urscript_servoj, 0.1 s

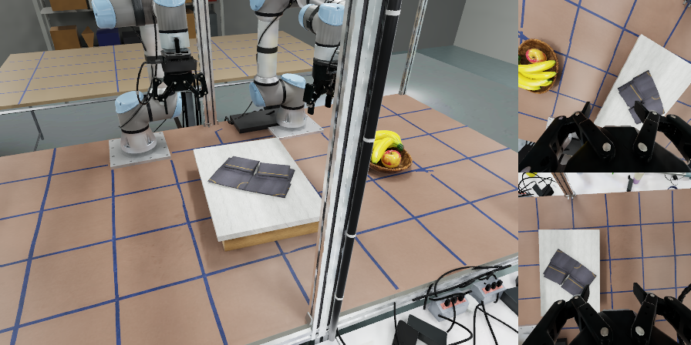R joints 93 -91 87 -94 -92 5, 516 -219 385, 12 -2 -99, -3 -100 2, 88. L joints -91 -93 -91 -86 88 -24, 515 228 321, 0 -3 -100, 39 -92 3, 88. Camera 1498 -334 815, -78 28 -55, 34 94 0
servoj([1.6304, -1.5807, 1.5152, -1.6344, -1.5974, 0.0952]) # right
rq_move(1) # right
servoj([-1.5846, -1.6303, -1.5832, -1.5045, 1.5441, -0.4147]) # left
rq_move(1) # left

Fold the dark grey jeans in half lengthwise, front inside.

servoj([-1.7065, -1.7363, -1.6215, -1.3576, 1.5552, -0.7862]) # left
